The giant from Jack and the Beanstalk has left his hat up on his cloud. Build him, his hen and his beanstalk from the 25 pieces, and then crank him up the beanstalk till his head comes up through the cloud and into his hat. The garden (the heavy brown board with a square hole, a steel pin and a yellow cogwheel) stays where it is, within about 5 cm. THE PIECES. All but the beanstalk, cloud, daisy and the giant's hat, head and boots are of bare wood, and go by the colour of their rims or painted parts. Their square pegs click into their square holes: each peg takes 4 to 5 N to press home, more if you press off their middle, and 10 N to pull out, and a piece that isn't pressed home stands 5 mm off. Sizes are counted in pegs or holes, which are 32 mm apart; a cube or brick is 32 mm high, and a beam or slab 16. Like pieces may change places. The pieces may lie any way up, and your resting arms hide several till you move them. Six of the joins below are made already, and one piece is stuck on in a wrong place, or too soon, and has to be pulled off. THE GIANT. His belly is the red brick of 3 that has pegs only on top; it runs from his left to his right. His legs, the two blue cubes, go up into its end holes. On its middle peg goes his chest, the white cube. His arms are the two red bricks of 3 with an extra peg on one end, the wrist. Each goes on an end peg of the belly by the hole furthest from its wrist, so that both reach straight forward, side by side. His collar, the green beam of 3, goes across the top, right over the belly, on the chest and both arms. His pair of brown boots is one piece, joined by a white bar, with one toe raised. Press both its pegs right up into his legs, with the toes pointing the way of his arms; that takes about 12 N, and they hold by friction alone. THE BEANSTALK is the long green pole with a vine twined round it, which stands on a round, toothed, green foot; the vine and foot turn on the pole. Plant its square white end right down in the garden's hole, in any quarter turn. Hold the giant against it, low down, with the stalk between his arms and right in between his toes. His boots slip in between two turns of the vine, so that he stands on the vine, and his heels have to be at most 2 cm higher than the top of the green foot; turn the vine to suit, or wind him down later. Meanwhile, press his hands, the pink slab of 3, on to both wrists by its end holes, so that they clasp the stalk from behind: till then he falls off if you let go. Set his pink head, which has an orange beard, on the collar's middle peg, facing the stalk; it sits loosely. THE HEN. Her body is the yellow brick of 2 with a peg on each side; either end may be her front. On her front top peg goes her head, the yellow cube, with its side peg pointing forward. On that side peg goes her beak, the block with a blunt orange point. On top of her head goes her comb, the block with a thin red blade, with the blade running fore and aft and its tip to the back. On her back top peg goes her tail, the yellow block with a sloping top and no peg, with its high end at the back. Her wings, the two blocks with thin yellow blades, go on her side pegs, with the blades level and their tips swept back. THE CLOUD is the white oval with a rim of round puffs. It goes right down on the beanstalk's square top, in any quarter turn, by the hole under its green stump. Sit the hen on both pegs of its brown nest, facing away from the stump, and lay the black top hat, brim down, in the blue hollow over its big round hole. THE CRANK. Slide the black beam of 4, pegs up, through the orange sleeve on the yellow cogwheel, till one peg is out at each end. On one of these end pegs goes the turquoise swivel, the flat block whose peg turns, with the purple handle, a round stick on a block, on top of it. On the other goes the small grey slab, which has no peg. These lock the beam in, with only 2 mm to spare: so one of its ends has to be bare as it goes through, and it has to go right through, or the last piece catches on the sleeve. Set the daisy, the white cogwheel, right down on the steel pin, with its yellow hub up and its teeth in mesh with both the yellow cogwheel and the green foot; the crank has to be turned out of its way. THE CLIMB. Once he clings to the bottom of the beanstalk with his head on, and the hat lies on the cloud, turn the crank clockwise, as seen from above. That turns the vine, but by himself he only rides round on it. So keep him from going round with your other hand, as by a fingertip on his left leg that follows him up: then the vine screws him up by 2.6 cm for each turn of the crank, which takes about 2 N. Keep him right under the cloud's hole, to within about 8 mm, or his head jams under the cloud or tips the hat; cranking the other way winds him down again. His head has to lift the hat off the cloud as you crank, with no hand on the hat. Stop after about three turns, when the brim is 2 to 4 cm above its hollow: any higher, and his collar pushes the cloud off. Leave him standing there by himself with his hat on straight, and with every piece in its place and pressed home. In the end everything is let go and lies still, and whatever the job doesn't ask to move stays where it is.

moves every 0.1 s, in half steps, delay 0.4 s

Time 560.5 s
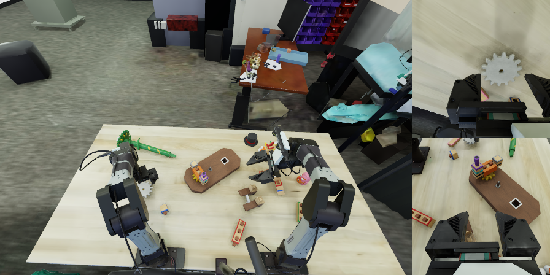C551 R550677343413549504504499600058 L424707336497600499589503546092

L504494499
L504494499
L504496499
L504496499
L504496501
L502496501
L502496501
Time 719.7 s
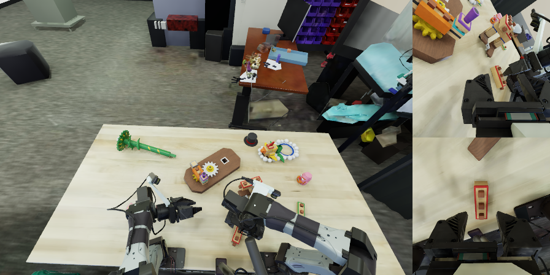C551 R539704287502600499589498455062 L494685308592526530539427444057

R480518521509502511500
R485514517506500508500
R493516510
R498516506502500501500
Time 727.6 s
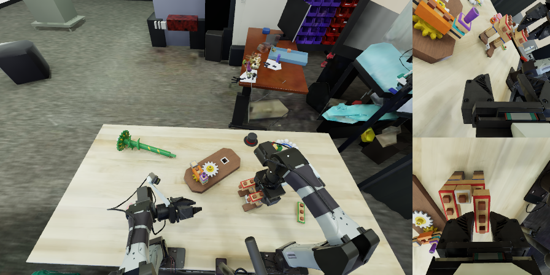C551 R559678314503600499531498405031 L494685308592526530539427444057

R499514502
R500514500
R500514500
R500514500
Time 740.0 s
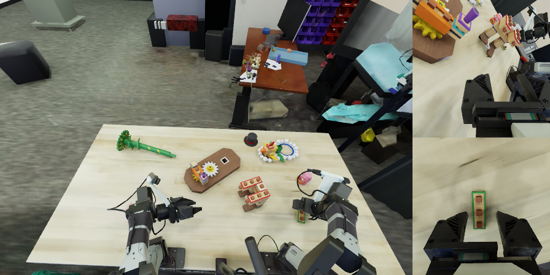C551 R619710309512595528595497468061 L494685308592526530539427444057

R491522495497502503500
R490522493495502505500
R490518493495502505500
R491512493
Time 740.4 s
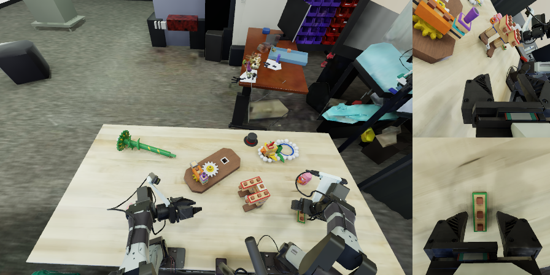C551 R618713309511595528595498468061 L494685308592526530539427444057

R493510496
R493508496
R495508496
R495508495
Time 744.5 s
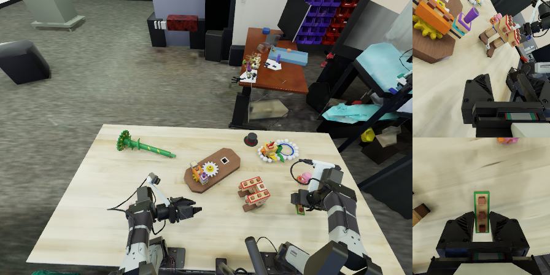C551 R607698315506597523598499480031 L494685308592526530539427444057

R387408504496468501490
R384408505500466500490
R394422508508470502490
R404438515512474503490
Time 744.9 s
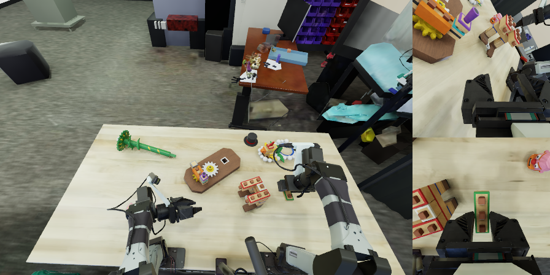C551 R589683324500597524600499504031 L494685308592526530539427444057

R441480502504486501490
R468510495498494499490
R494524492
R505528491494502498490
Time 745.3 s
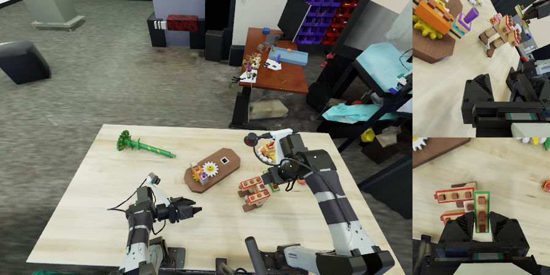C551 R568669327494596527596499526031 L494685308592526530539427444057

R507512498
R503496503
R502490507
R503490505
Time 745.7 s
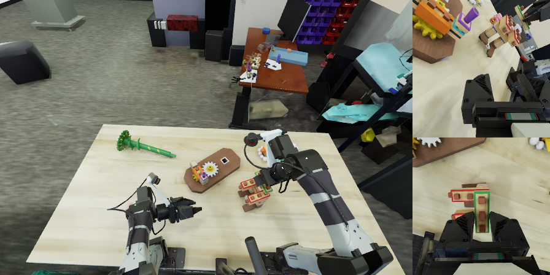C551 R562671326492597525595499532031 L494685308592526530539427444057

R503490503
R503490503
R503490503
R503490503
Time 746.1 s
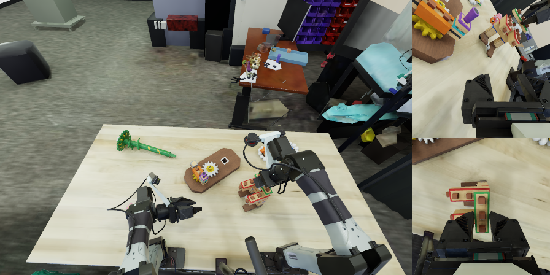C551 R562673325493597524595499532031 L494685308592526530539427444057

R503490503
R503490503
R503490503
R501492502
R501494502
R501494502
R501496502
R501496502
R501496502
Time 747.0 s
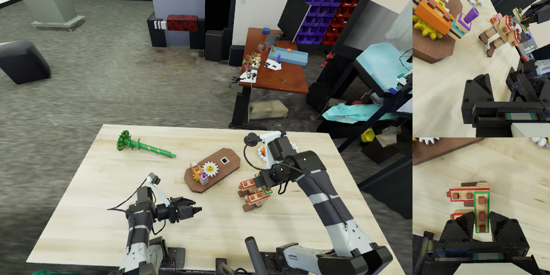C551 R562672325493597525595499532031 L494685308592526530539427444057

R501496502
R501496502
R501496502
R501496502
R501496502
R501496502
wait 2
R499496502
R498496501
R500502500
R500508500
R502514499
R503520497
R504522495
R501518496
R501512498
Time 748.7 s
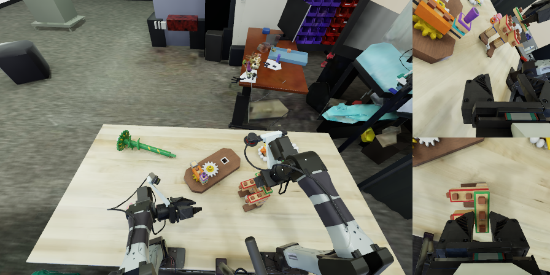C551 R563671326492596526595499531031 L494685308592526530539427444057

R501510496
R501510496
R501512496
R501510496
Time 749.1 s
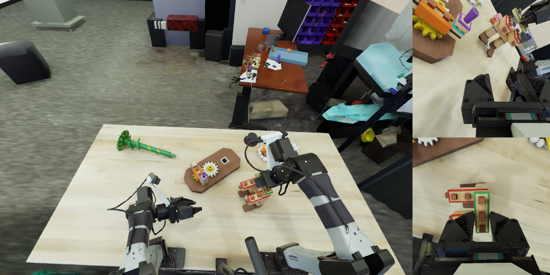C551 R563673326492596527595499531031 L494685308592526530539427444057

R501512496
R502512494
R502512494
R502512494
R502512494
R502512494
R501510496
R501506498
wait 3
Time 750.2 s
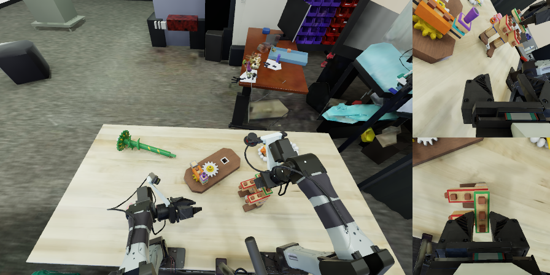C551 R563674325492596526595499531031 L494685308592526530539427444057

hold
R501506498
R500506500498498499490
R500506500
R500506500496500499490
R498506499
R498510499
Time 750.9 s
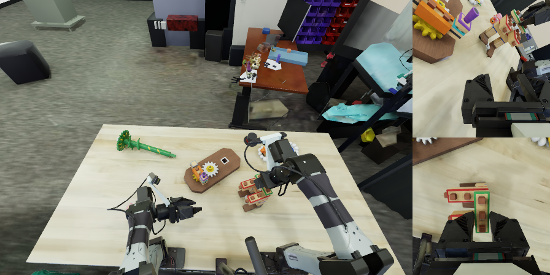C551 R563674325493596526595499532031 L494685308592526530539427444057

R498510499494500498490
R498512499494500498490
R498514501492500498490
R498518501492500498490
R498518501490500497490
R498518501492500498490
R498516499492500498490
R499514498492500498490
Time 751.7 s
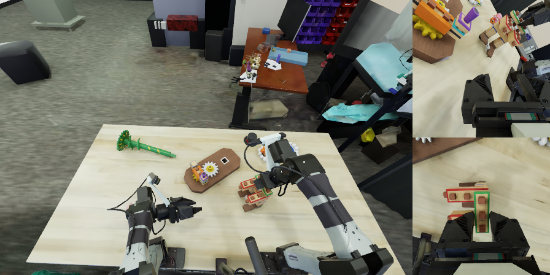C551 R563675325493597525595499532031 L494685308592526530539427444057

R499512498492500498490
R499512498492500498490
R499512498492500498490
R499510498494500498490
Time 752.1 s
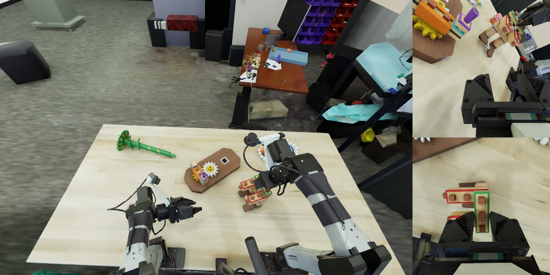C551 R563676325493597524595499532031 L494685308592526530539427444057

R499510498494500498490
R501508498
R501508498
R501508498
R499508498
R499508498
R499508498
R501508498
R501508498
R501506498
R501506498
R501506498
R501506498
R501506498
R501506498
R501506498
R501504498
R501504498
R502516492
R504528485
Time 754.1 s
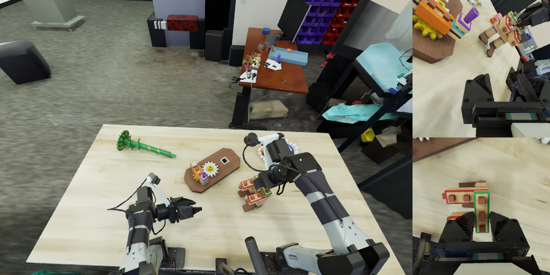C551 R563677325493597523595499532031 L494685308592526530539427444057

R506534472492500500490
R508540463484500498490
R510544455474500495490
R512550449471498494490
R512554443467498493490
R514558435463498492490
R514554435463500492490
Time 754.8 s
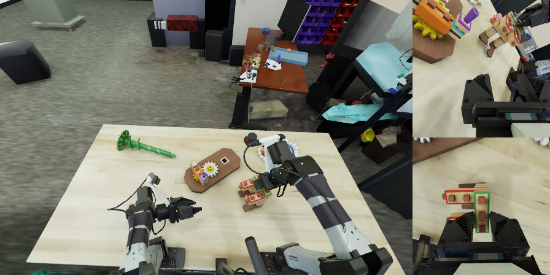C551 R563677325493596526595499532031 L494685308592526530539427444057

R515558432459500491490
R517562426457498490490
R518564420455498490490
R518560420455500490490
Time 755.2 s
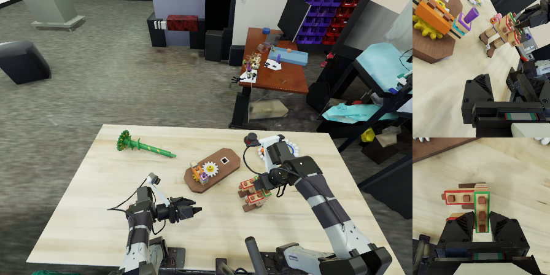C551 R563678325493596525595499532031 L494685308592526530539427444057

R519564416453498489490
R520570412449500488490
R521570410449500488490
R519568412449498488490
R520566414451500488490
R520566414451500488490
R520566414451500488490
R520566414451500488490
R520566414451500488490
R520566414451500488490
R520566414451500488490
R522566415451500488490
R522566415451500488490
R510532457475500493490 L493506509504502509500
R498498499500500500490 L489514518507504519500
R499502496 L451558542518512563500
R502506494 L413598565527520605500
R503508490494500498521 L393600584533528619500
R503506490494500498521 L386590589534534617500
R504508487492500498526 L379570597533536611500
R504502485494500498508 L375558604532538607500
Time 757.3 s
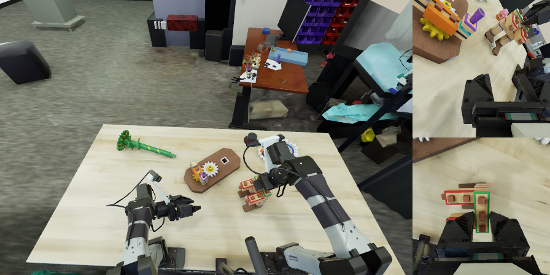C551 R563678325493597525595499532031 L491688311588537529547434442057

R507492475492500498500 L369548611529540604500
R507486467490500497500 L364538616525542603500
R505462474496500499500 L360528621521542603500
R504438487504500501500 L360520623518542605500
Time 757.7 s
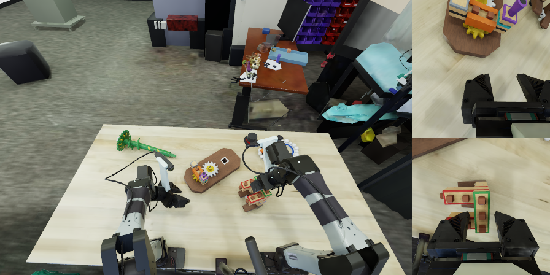C551 R563680324494597521595499532056 L477699325563574525561473425057

R501434498510500503500 L361508625514542606500
R498440506512500503500 L361500627512540605500
R499464502506500502500 L362488628508538606500
R499478498 L364478628503536607500
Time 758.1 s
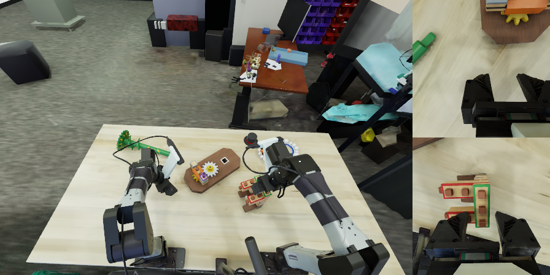C551 R564678321495598517595499532057 L460704342529592525548508412057

R499486498 L375468627499532606500
R501486498 L386460626496530605500
R498486499 L413466619495528592500
R498484501505500504500 L439474614492526579500
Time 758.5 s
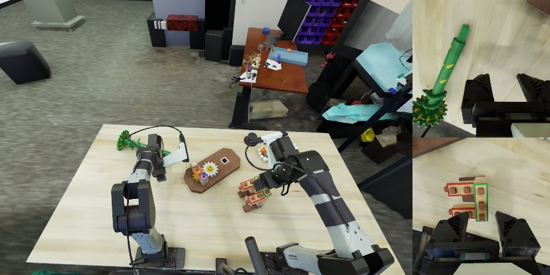C551 R564671322494598521595499532057 L443705361490596527518529406057

R497484503505500504500 L463484589495520557500
R497484503505500504500 L477492568495516540500
R497484503506500502500 L482492536499508527500
R497484503506500502500 L481490522501504519500
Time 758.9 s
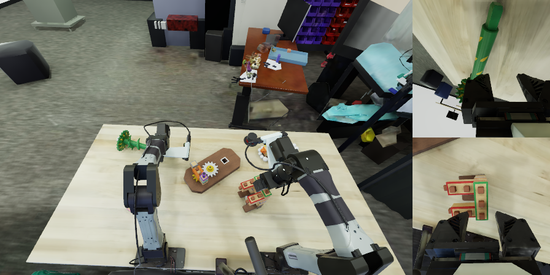C551 R564671321495598520595499532057 L431702381457585531488529405057

R497484503506500502500 L484490514502500515500
R499484504506500502500 L486492513503498513500
R499484504506500502500 L486492513503496511500
R497484503505500504500 L486494513503496511500
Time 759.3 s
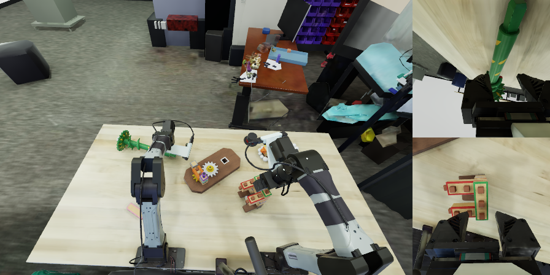C551 R564671321495598520595499532057 L430702390447578533474523406057

R497484503505500504500 L489494511503496511500
R497484503505500504500 L489496509503496511500
R497484503506500502500 L487498509501496511500
R497484503508500502500 L489498509502496509500
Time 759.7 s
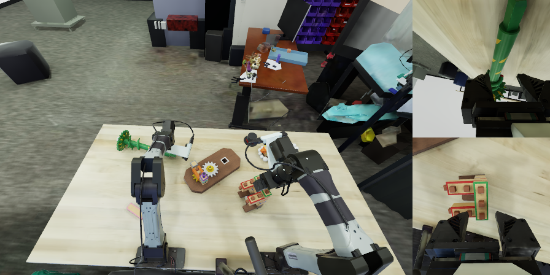C551 R564671321495598520595499532057 L429702390447577534473522406057

R497484503508500502500 L487498509502496509500
R499484504508500502500 L487498509502496509500
R497484503508500502500 L487500509501496511500
R497484503507500504500 L487500509502496509500
R497484503505500504500 L487500509502496509500
R497484503507500504500 L487500509502496509500
R497484503508500502500 L487500509502496509500
R497484503506500502500 L487500509502496509500
R497484503506500502500 L490498507502498509500
R499484504508500502500 L492496506502498507500
R499484504507500504500 L496494505
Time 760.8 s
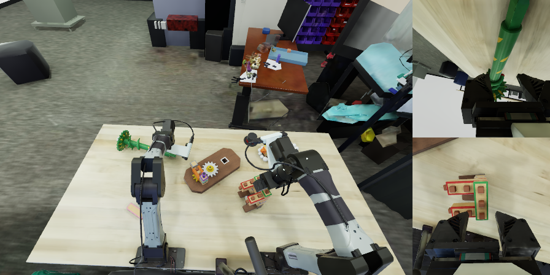C551 R564671321495598520595499532057 L429701391446577534473522406057

R497484503507500504500 L499496504
R497484503508500502500 L499496504
R497484503506500502500 L501496504
R497484503508500502500 L501498504
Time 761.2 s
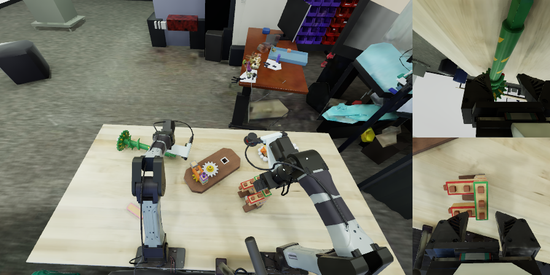C551 R565671321495598520595499532057 L428702391443576533473521406057

R497484503507500504500 L496504507506500502500
R497484503507500504500 L491510510508500500500
R497484503508500502500 L483520518513502499500
R497484503508500502500 L480530519511502499500
R497484503506500502500 L481530517509502498500
R499484504507500504500 L479526515507502498500
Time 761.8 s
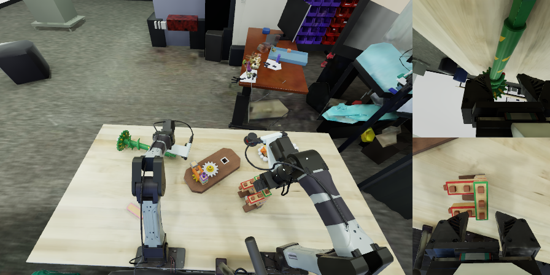C551 R565671321495598520595499532057 L428701392443575534473523406057

R497484503507500504500 L483528510
R497484503508500502500 L484532504
R497484503508500502500 L485534502497500497500
R497484503508500502500 L488530497
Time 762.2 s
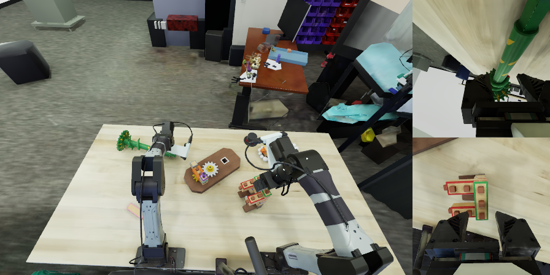C551 R565671321495598520595499532057 L426703395443572539472528408057

R499484504507500504500 L487528496
R497484503507500504500 L486522498
R497484503508500502500 L488518499
R497484503508500502500 L490518497
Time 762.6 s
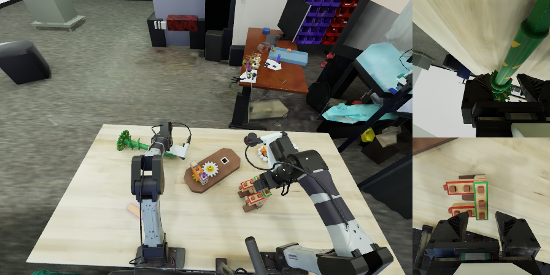C551 R565671321495598520595499532057 L424706396443572540472529408057

R497484503508500502500 L495516496
R499484504506500502500 L495518495
R497484503507500504500 L495518495
R497484503507500504500 L495518495
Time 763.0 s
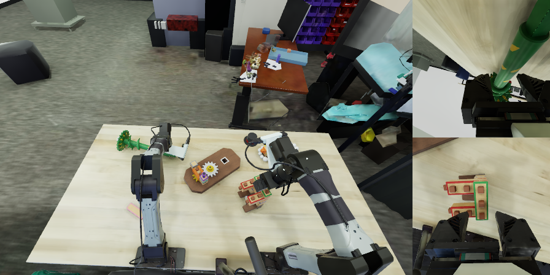C551 R565671321495598520595499532057 L423707397443572539472528408057

R497484503507500504500 L496518493
R497484503508500502500 L496518493
R497484503508500502500 L496518493
R497484503508500502500 L496518493
R497484503508500502500 L496518493
R497484503508500502500 L496518493
R499484504505500504500 L496516493
R499484504505500504500 L497514495
R497484503508500502500 L498514493
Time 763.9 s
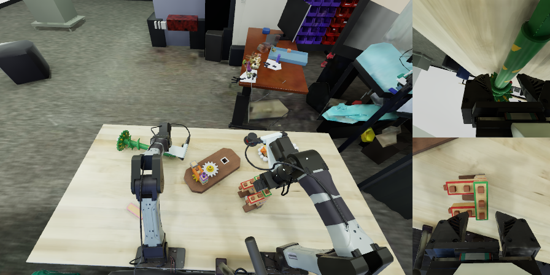C551 R565671321495598520595499532057 L423707397443572540472528408057

R497486503506500502500 L497512495
R498486501506500502500 L497508495
R499486504506500502500 L497508497
R498486501506500502500 L497508497
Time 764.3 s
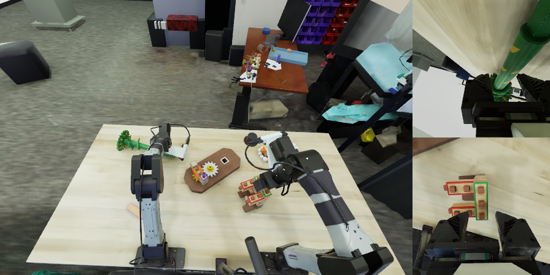C551 R564671321495598520595499532057 L423708397443572540472528408057

R498486501505500504500 L497508497
R497486503505500504500 L499506496
R499486502506500502500 L499508496
R498486501506500502500 L499506496
R498486501506500502500 L499506498
R499486504506500502500 L499504498
R499486502506500502500 L499504498
R499486502506500502500 L497504497496498501500
R498486501505500504500 L493504496493498502500
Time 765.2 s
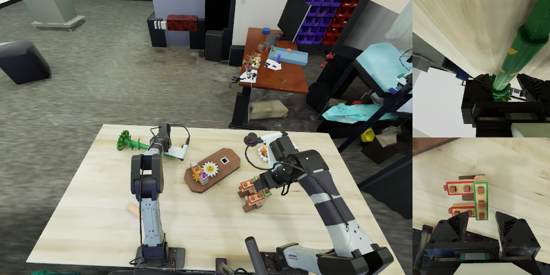C551 R564671322495598520595499532057 L422709396444573539472528408057

R497486503505500504500 L491502495491498502500
R498486501506500502500 L489496495489496503500
R498486501506500502500 L488488497493496502500
R498486501506500502500 L490486497495496503500
R499486504506500502500 L491490493
R499486502506500502500 L493490494
R498486501505500504500 L492488498
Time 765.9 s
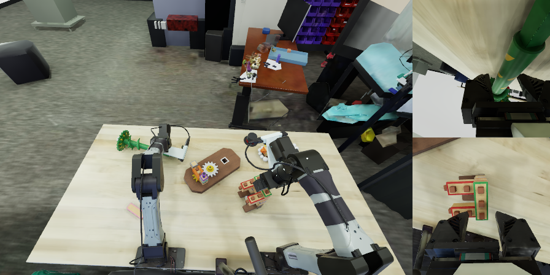C551 R564671322495598520595499532057 L422711396444574536472524407057

R498486501505500504500 L492488498
R498486501506500502500 L492488500
R498486501506500502500 L492488498
R499486504506500502500 L492488498
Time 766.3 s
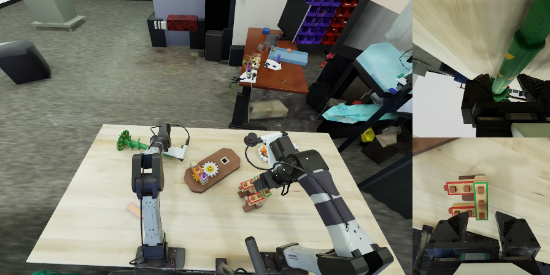C551 R564671322495598520595499532057 L422711396444575535473523407057

R499486502506500502500 L492488498
R498486501506500502500 L492488498
R498486501505500504500 L492488498
R499486502505500504500 L494488500
R498486501506500502500 L496492501
R498486501506500502500 L496496499
R497486503506500502500
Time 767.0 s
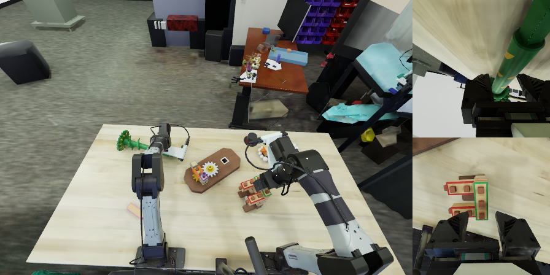C551 R564671322495598520595499532057 L422711396443575534473522406057

R499486502506500502500
R498486501506500502500
R498486501505500504500
R498486501505500504500
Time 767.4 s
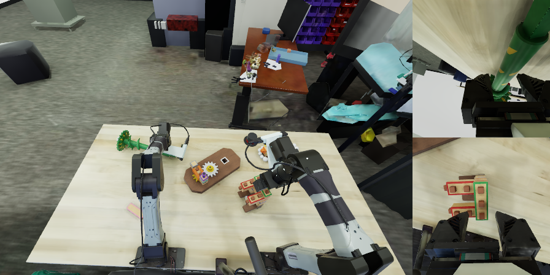C551 R564671322495598520595499532057 L421709396442574534473522406057

R499486504505500504500
R498486501506500502500
R497486503506500502500
R498486501506500502500
R499486502506500502500
R497486503506500502500
R497486503506500502500
R499486502505500504500
R498486501505500504500
R498486501506500502500
R497486503506500502500 L500500500500500500460
R499486504506500502500 L500500500500500500460
R499486502506500502500 L500500500500500500461
R498486501506500502500 L500502500500500500470
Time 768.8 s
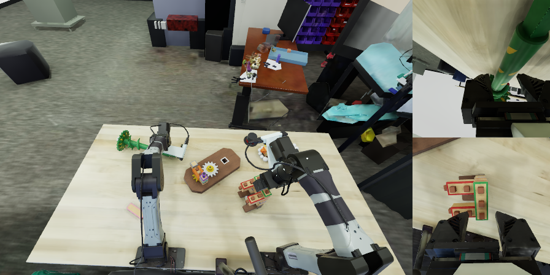C551 R564671322495598520595499532057 L421709396442574534474522406057

R497486503506500502500 L500500500500500500470
R498486501505500504500 L500500500500500500470
R498486501505500504500
R497486503505500504500
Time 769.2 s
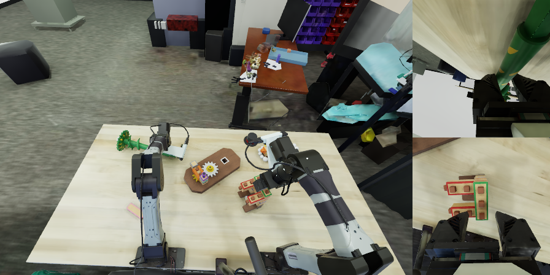C551 R564671322495598520595499532057 L421709396442574534474522406030

R498486501506500502500
R498486501506500502500
R498486501506500502500
R499486502506500502500
R499486502506500502500
R499486504506500502500
R498486501505500504500
R498486501505500504500
R498486501506500502500
R498486501506500502500
R499486502506500502500
R499486502506500502500
R499486502506500502500
R498486501506500502500
R498486501505500504500
R497486503505500504500
R498486501505500504500
R498486501506500502500
R498486501
R498486501506500502500
R499486502
R499486502506500502500
R499486502506500502500
R490484512504500509500 L491464510509498507490
R481482522502500515500 L483428518516496511490
R425446544502492551500 L503422511513498499490
R376418559501482585500 L521416506508500486490
R372390599517478594500 L558398524521500469490
R390374625533476590500 L591384544534500453490
R419400641542478580500 L626374556543500442490
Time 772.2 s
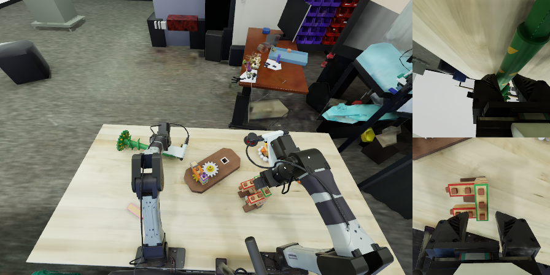C551 R563669324491597521595502531057 L421709395442574534474522406030

R438428647547476576500 L652368559548500432490
R461492626537478568500 L677362552547502428490
R476536609530478564500 L689354545546502424490
R495582577516484552500 L691348531541504420490
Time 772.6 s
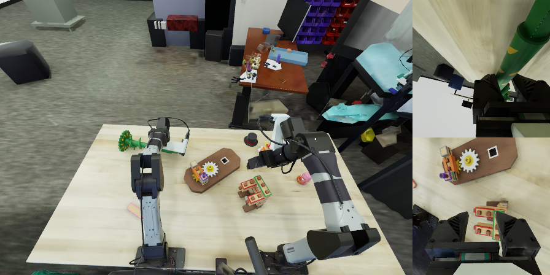C551 R550656340455585528587534536057 L426704397452581533480527406030

R510600559510490544500 L688344519538502417490
R513580535507494533500 L686334511534504416490
R511556522508496525500 L686324504533504414490
R500518515510494517500 L690318497531508411490
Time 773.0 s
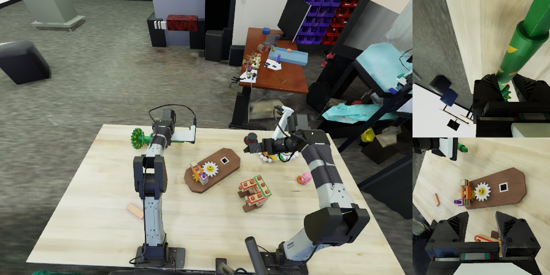C551 R548659358431564534572554544057 L446695403474586544494544410030

R491494510513492514500 L691312493532510409490
R488488507511492511500 L691316479525512409490
R489488503507494510500 L690320466522514408490
R489490501506494510500 L686322450515516411490
